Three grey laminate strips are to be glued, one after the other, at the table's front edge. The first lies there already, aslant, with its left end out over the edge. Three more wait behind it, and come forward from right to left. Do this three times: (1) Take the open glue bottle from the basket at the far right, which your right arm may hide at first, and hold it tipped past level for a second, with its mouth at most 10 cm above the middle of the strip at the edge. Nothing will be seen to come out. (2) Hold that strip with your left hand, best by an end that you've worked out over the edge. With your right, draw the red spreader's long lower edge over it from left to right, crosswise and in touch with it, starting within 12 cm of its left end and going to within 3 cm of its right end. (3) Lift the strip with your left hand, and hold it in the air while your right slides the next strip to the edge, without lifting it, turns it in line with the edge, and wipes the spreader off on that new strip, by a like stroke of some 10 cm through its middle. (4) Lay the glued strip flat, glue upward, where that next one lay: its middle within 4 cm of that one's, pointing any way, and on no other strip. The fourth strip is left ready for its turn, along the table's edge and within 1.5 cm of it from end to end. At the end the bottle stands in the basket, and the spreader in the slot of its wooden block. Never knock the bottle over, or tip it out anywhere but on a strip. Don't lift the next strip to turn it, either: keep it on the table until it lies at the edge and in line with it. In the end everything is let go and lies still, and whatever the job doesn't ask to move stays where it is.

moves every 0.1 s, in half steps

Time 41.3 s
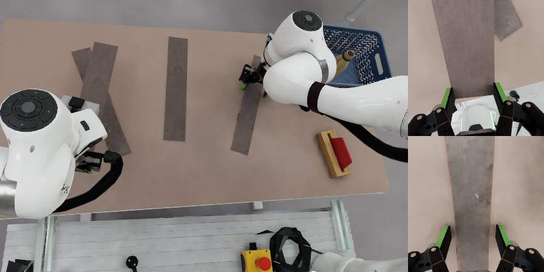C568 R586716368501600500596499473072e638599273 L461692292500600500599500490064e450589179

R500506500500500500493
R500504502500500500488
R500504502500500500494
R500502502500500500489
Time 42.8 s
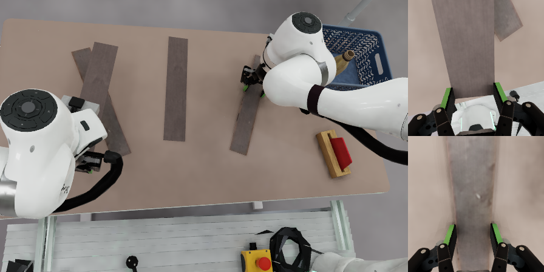C568 R585715366501600502596499471056e637598271 L461692292500600500599500490064e450589179

R475496450502514500490
R470496439502518500490
R468496431502522500490
R466496428502526500490
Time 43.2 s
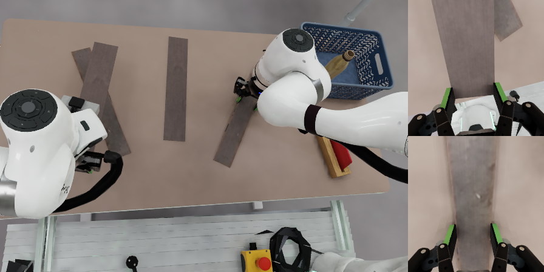C568 R579715353502600503590500457056e636594264 L461692292500600500599500490064e450589179

R468498427502528500490
R468498429502530500490
R470498427502532498490
R470496427500532498490
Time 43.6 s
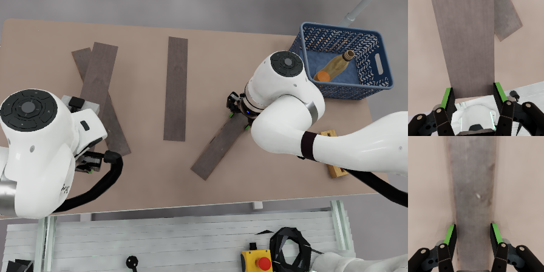C568 R572715338503600503578499437056e635590256 L461692292500600500599500490064e450589179

R470496429500532498490
R470496429502534500490
R469498425502534500490
R469498425502532500490
